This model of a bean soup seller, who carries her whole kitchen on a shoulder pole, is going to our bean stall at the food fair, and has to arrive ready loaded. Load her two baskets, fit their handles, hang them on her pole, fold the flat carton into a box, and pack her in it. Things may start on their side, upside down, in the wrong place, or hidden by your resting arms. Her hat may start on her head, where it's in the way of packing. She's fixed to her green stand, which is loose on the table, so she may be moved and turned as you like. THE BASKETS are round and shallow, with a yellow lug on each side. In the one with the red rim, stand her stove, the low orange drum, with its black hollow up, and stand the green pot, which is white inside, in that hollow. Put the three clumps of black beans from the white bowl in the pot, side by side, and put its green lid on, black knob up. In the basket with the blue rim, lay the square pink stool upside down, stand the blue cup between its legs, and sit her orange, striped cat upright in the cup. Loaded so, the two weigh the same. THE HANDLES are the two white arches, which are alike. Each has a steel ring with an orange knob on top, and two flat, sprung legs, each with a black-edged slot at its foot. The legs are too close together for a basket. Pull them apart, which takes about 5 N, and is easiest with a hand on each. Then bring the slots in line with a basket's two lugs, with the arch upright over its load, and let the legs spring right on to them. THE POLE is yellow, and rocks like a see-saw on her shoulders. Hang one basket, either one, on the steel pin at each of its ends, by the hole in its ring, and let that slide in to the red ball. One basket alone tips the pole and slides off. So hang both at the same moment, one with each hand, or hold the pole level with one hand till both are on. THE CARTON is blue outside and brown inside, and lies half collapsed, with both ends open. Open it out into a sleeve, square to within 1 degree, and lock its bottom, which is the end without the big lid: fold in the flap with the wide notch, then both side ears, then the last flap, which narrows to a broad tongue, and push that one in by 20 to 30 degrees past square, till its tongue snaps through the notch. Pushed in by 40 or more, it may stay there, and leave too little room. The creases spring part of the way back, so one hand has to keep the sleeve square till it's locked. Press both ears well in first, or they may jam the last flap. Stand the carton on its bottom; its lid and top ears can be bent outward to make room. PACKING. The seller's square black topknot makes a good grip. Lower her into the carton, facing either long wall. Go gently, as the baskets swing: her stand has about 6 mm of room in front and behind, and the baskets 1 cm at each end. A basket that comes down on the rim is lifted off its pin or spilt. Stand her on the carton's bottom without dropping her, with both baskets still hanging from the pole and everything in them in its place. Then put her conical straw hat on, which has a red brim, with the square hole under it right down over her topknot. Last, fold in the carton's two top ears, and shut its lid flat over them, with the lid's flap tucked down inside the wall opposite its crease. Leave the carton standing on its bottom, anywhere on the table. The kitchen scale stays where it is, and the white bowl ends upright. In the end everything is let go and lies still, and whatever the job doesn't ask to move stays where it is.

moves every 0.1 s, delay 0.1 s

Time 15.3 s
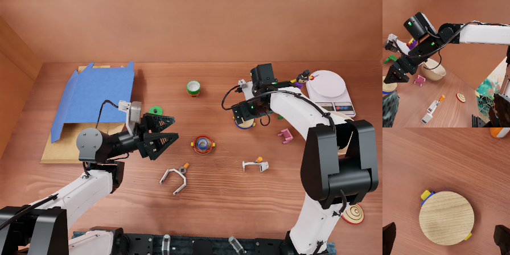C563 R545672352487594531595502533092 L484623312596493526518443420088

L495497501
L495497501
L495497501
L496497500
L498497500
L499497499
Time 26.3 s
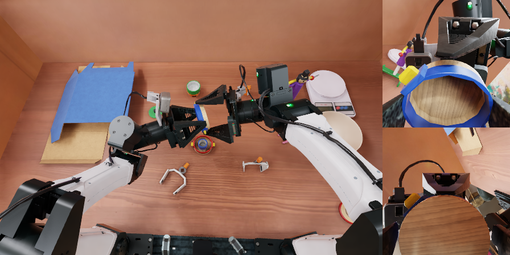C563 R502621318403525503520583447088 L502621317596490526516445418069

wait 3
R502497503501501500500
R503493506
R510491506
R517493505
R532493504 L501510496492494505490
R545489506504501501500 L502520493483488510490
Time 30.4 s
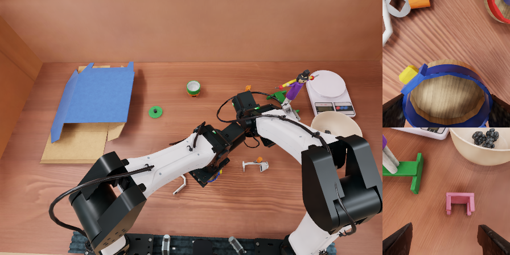C563 R569665331567567531535508407062 L508672294501600500572499570069

R517513489494503493500 L498503499
R517512489494503493500 L498502499
R517512489494503493500 L498502499
R517513489494503493500 L498503499
R517513489494503493500 L497502499
R517513489494503493500 L497502499
R517512489494503493500 L498503499
R516513489494503493500 L497502499
R513511491495502493500 L497502499
R511508492496502494500 L497503499
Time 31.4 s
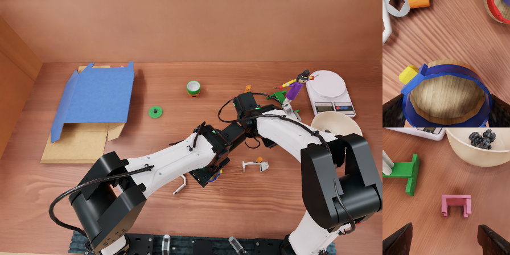C563 R570666330568567530534506406062 L508672294502600500571499570069

R511508492496502494500 L497503499
R510508492496502495500 L497503499
R510508492496502495500 L497503499
R510508492496502495500 L497502499
R510508492496502495500 L497502498
R510508492496502495500 L497502499
R510508492496502495500 L497502499
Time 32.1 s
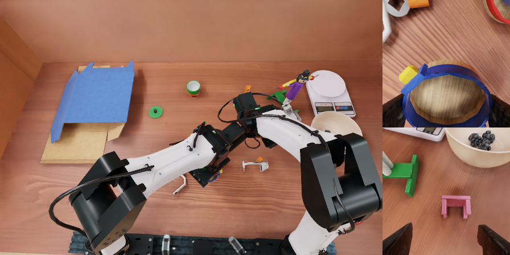C563 R571667330569566529534506406062 L508672294502600500571499570069

R509507493497502496500 L497502498
R506504496498501497500 L497502499
R503501498 L497502498
R502500498 L497502499
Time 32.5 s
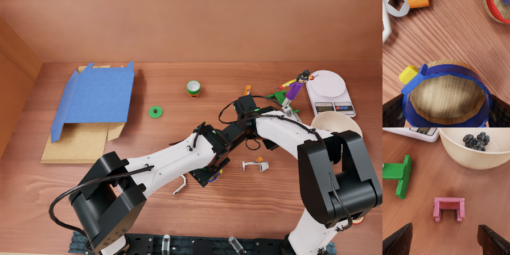C563 R572668329572564527533503406062 L508672294502600500571499570069

R502501498 L497502499
R502501498 L497502499
R501501498 L497512498
L496521498499501502490
L495527497499501503490
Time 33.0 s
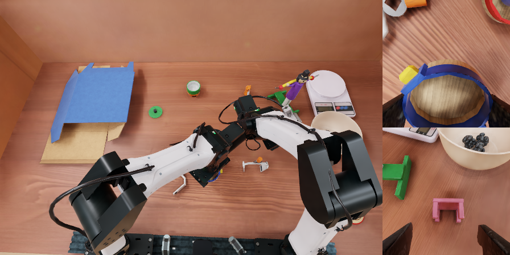C563 R573668329572564527533502406062 L508673295502600501571498570069

L494528496499501503490
L496522496
L496517497
L497512497
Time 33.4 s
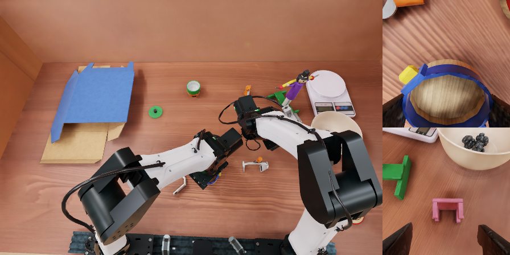C563 R573668328572564527533502406062 L508681294501600500571499570069

L497510498
L497507498
L497505498
L497503498
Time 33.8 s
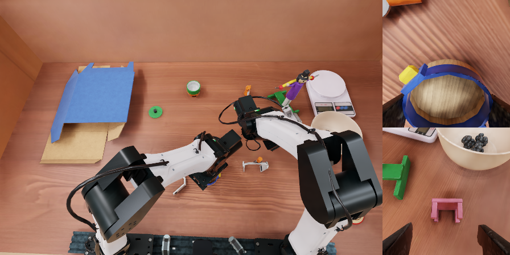C563 R573668328572564527533502406062 L508684294501600500572499570069

L497503498
L497503498
L498503498
L498502498
L498502498
L498502498
L498502498
L498502498
L498502498
L498502499
L498501500
hold
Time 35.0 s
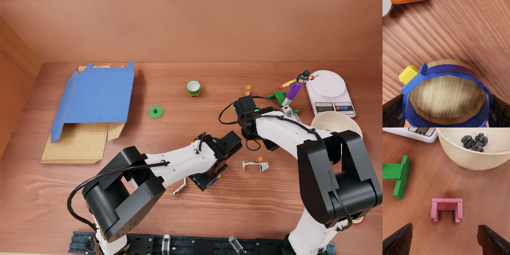C563 R573669328572564527533502406062 L507684293501600499572500570069

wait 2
R507512502 L499500501500500501514
R515524504 L499500501500500501509
R516526504 L503495505502500499505
R512521502497499499500 L507489508504500497500
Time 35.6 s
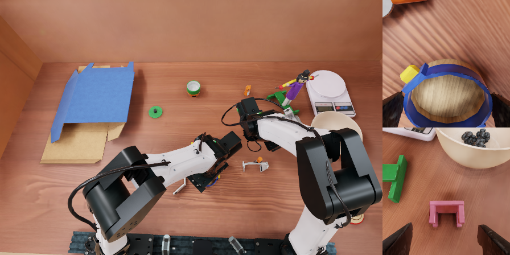C563 R576673329572564526531503405062 L507685293500600499572500570079

R506513504 L506482508503500497500
R504509505 L506475507503500497500
R503507503 L508469509504500496500
R502505503 L510463511505500495500
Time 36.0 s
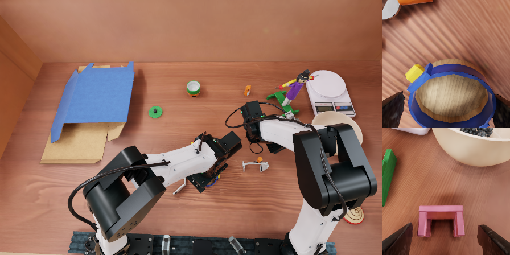C563 R579678329573564525531502405062 L506684293499600498572502570078

R500503503 L511460511505500495500
R500501503 L511461511505500494500
R499500503 L510466511505500494500
R499500503 L509470510505500495500
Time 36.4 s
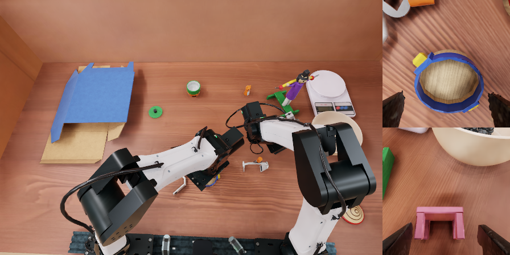C563 R579679329573564525532501405062 L507678293499600498572502570078

R499500503 L508475509505500495500
R499500503 L508478509505500495500
R499500503 L507480509505500495500
R499500503 L507480508505500495500
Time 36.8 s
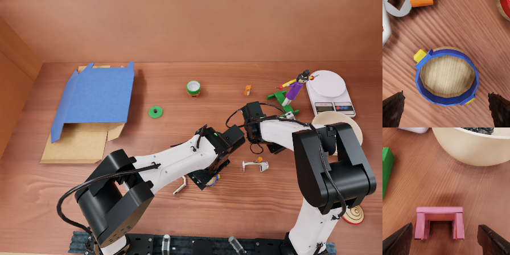C563 R579679329573564525532501405062 L507676293499600498572502570078

R499500502 L507481508505500495500
L507481508505500495500
L507482508504500496500
L506482508504500496500
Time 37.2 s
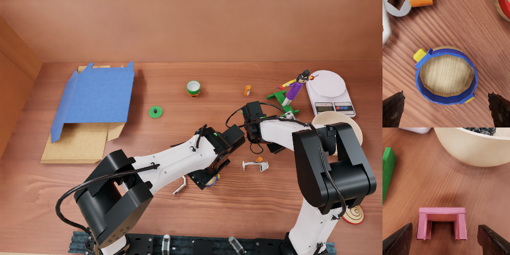C563 R579679329573563526533501405062 L507675293500600499572501570078

L507482508504500496500
L507482508504500496500
L507482508504500496500
L507482508504500496500
L507482508504500496500
L506485507504500496500
L504487506504500497500
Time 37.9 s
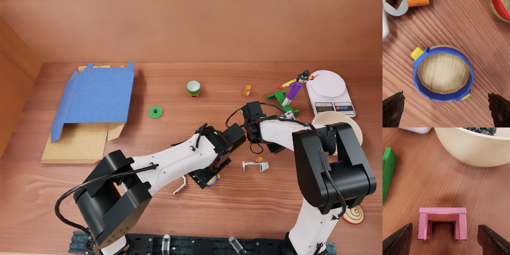C563 R579679329573563526533501405062 L508674294500600499572500570078

L504487506503500497500
L504487506503500497500
L504487506503500497500
L504487506503500497500
L504487506503500497500
L503489505503500497500
L501494503
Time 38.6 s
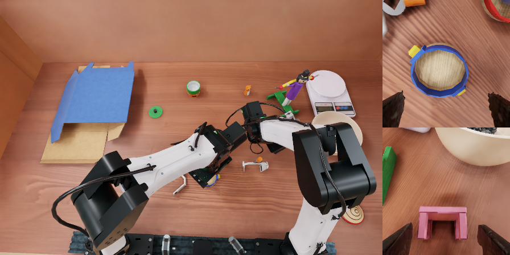C563 R579679329572564526533501406062 L509672295502600501572498569078

L500498502
hold
hold
R500500501500500500470 L494496504505511498500
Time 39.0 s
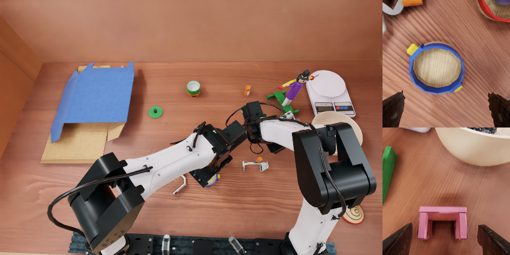C563 R579679329572564526533501406062 L509671295503600502572496569078

R500500501500500500470 L489492506509521495500
R499494505502500501486 L482488505511530495500
R498489509504500501492 L475490504511534497500
R498483509504500501492 L476495503512537498500
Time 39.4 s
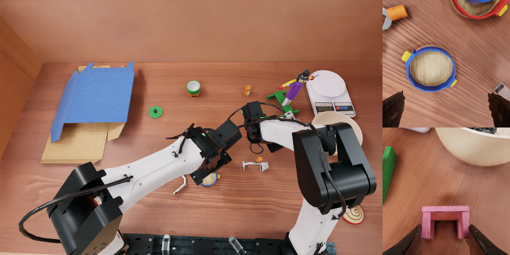C563 R579679329572564526533501406040 L508665297513599511583483553078

R498477509504500501492 L479498501512538498500
R498463509504500501490 L481499499511539498500
R498451509505500501490 L482499498511540498500
R477446502501497511490 L484499497511541497500
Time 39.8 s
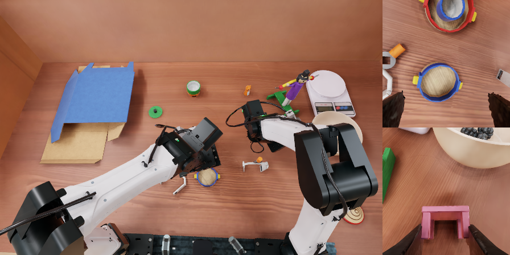C563 R579676329573565524533498405040 L501661300524595521595472517078

R457450492494494521490 L485498496510541496500
R444461486491493529490 L486498495510542496500
R435471485490493534490 L487498495510542495500
R433479481488493536490 L490497494511543494500
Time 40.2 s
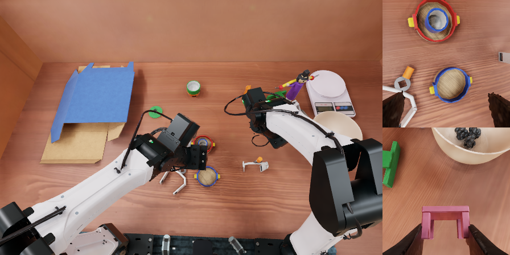C563 R571663324560578517537491408040 L495658302536590523592469478078

R431482478486493537490 L491497493511543493500
R429484477485492538490 L493497493512544492500
R429486475484492538490 L494497492512544492500
R431489474484491538490 L494497490511544492500
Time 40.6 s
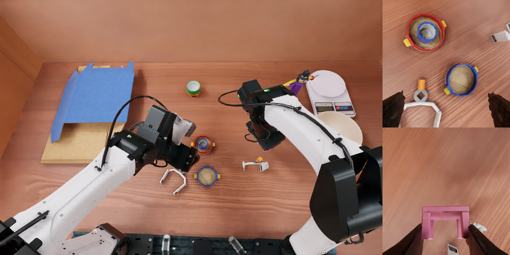C563 R554661317530595502545488411040 L489654304549585518575470442078

R432491474483491538490 L495494492512544491500
R433495473481490538490 L498490497514544489500
R433498473480489538490 L499488501515544487500
R434502471479489537490 L500488502516544486500
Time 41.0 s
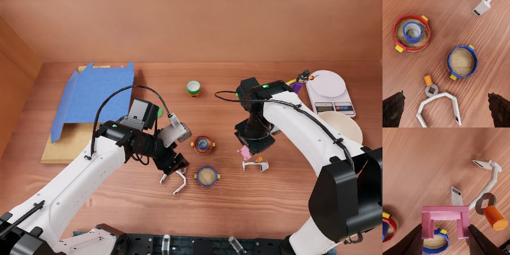C563 R538660310495599486554491416040 L484653303557582504545473415078

R436502470478489538490 L500488503517544486500
R432505467480490535490 L498486505518543485500
R429509465482491533490 L494485507518542485500
R446508471487494523490 L496488508516533486500
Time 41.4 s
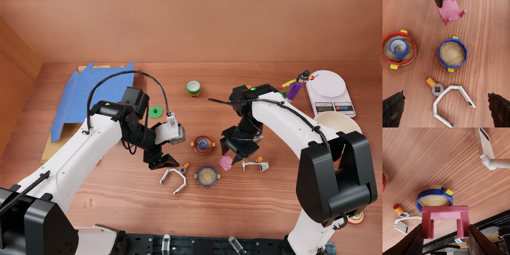C563 R522665303467588466564495424040 L481649304562578487505480402078

R467505479490497515490 L499493508514525487500
R483506488494499508490 L498493506511520489500
R488511492496499505490 L496493506508519489500
R491512491496499504490 L496495507506516490500
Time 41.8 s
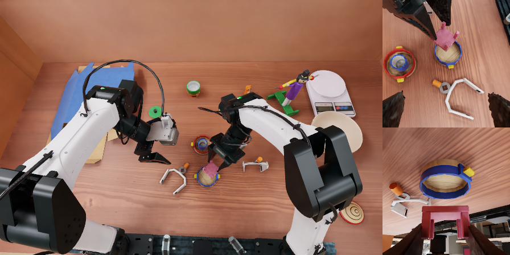C563 R513668299456580459567499426040 L478645306563575479477492403078

R492510490496499503490 L498498508505512491500
R492505491497499503490 L501500506503507492500
R492501492497499502490 L502501505501503494500
R492500491497499502490 L503502504499501494500
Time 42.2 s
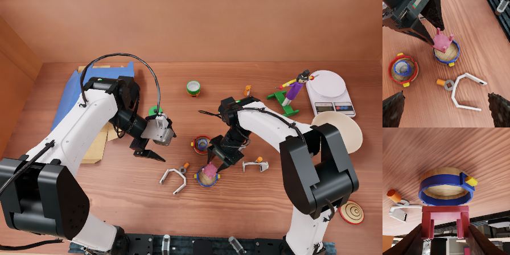C563 R512671299455580459567500426040 L477643307563574475464499407078

R492500492497499502490 L503502504498499495500
R493500491497499502490 L503503503497498495500
R493500492497499502490 L503503503496498495500
R492499492497499502490 L503503503496498495500
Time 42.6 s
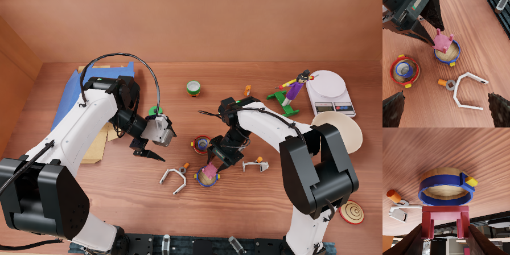C563 R512672299455580459567500426040 L477643307563574476462501407078

R492499492497499502490 L503503503496498495500
R492499492497499502490 L503503503496498495500
R492499492497499502490 L503503503496498495500
R492499492497499502490 L503502503497498496500
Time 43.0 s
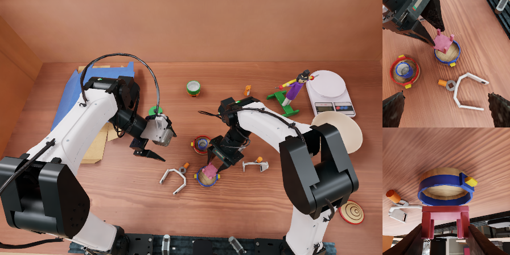C563 R512672299455580459567499426040 L477644307563573475463501407078

R492499493497499502490 L503500502497498497500
R494499494497499502490 L503501502497498497500
R496500497 L503501502497498497500
R497500498 L503501502497498497500
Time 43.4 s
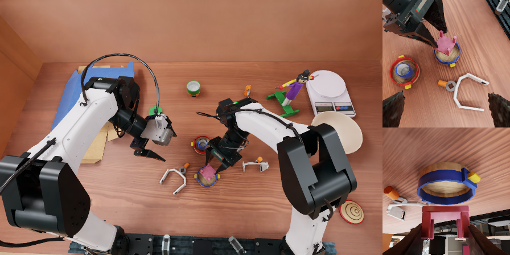C563 R511672298455579458568500427040 L477644307564573475463501407078

R498499498 L503501502497498497500
R498499498 L503501502497498497500
R498499499 L502501502498498497500
R498499499 L501500502
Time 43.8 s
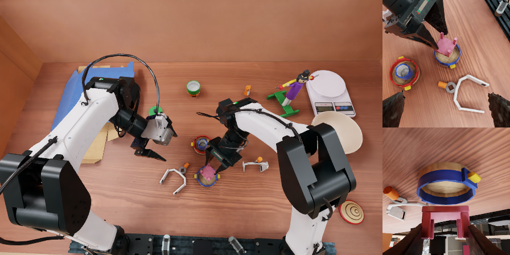C563 R511672298455578457568499426040 L477644307565572474463500407078

R498499498
R498499499
R498499499
R498499498
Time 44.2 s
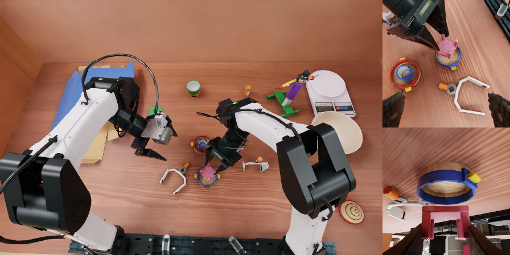C563 R511672298455578457568499426040 L478644308566571474464500407078

R498499499
R498499498
R498499499
R498499499
R497500497498499502490
R496502495497499503490
R497505496497499502490
R497508496498499502490
R498510497
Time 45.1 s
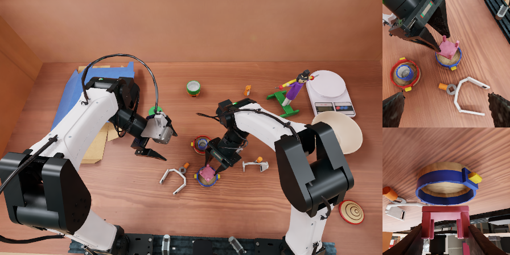C563 R510673297454577456568499426040 L478644308566570474464499407078

R498511497
R499508497
R499506497
R499503497
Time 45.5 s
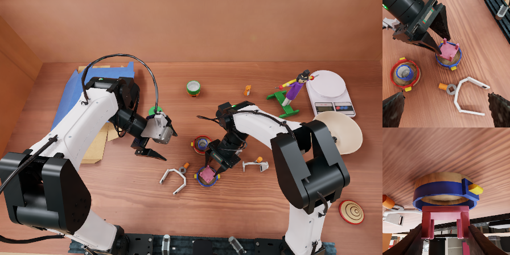C563 R510676297454577455568498427040 L478644308566570474464499407078

R498502498
R498501497
R498501497
R499501498
R498501498
R498501498
R498501498
R498500498
R498500498
R499500498
R499500498
R499500498
R499500498
R499500498
R499501498
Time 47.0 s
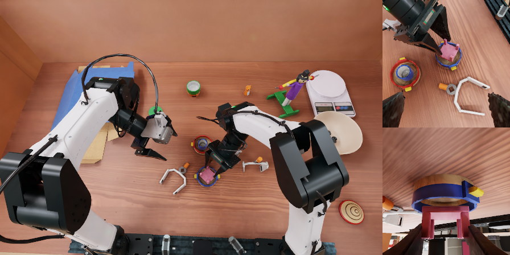C563 R510676297453576455568499427040 L478644308566570474464499407078

hold
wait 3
R499500501
hold
R499500502
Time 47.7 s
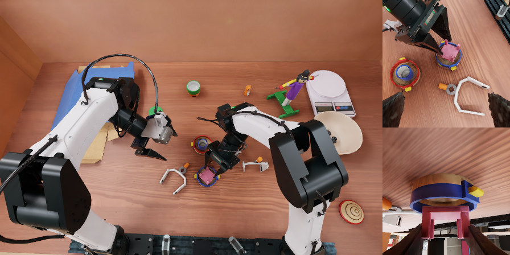C563 R510677296453576454568498427040 L478644308566570474464499407078

R499499503
R499498503
R498498503
R498498503
R498498503
R499498503
R499498503
R499498503
R499498503
R499498503
R499498503
R499498503
R499498503
R499498503
R499498503
R499498503
R499499503
R499499502
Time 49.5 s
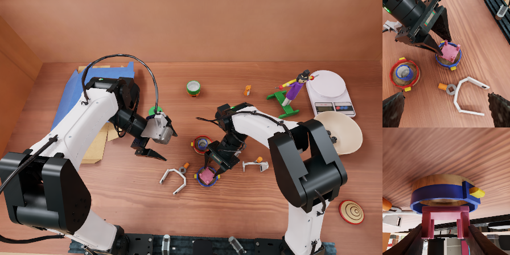C563 R510677296453576454569498427040 L478644308566570474464499407078

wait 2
R500501501
R500504501
R500507501
R501510500
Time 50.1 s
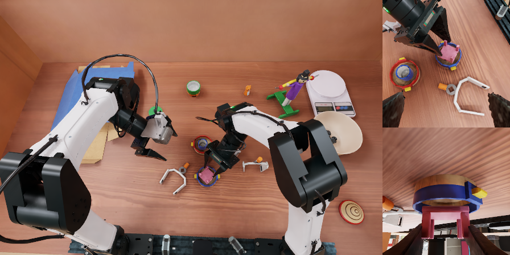C563 R509677297453576455569500427040 L478644308566570474464499407078

R502510498
R502510497
R503507496
R503506495497500498490
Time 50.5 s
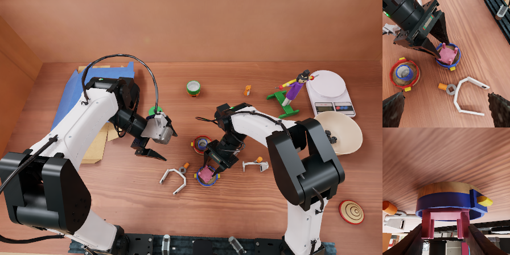C563 R509679298453576456569501427040 L478644308566570474464499407078

R503505495497500498490
R503505496
R502504496
R502504496
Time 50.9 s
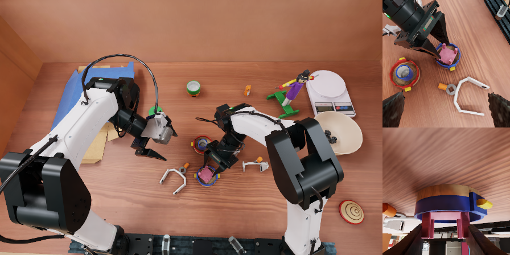C563 R509679298453576456569500427040 L478644308566570474464499407078

R502504497
R502504497
R502504497
R502504497
R502503497
R502503497
R502502497
R502502497
R502502497
R502502497
R502502497
R502502497
R502502497
R502502497
R502502497
R501501498
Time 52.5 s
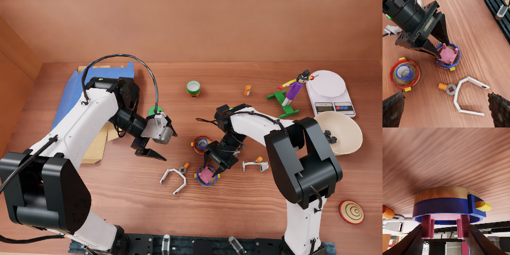C563 R509680297453576455569499427040 L478644308566570474464499407078

hold
hold
hold
R500501500500500500514
R501501500500500500509
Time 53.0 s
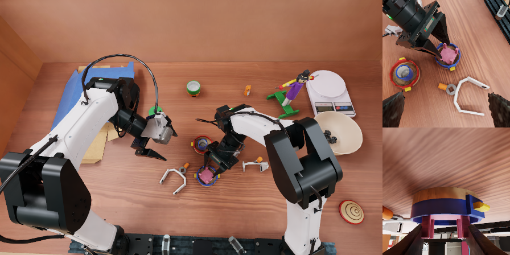C563 R509680297453576455569499427042 L478644308566570474464499407078

R500500500500500500505
R500500500
hold
hold
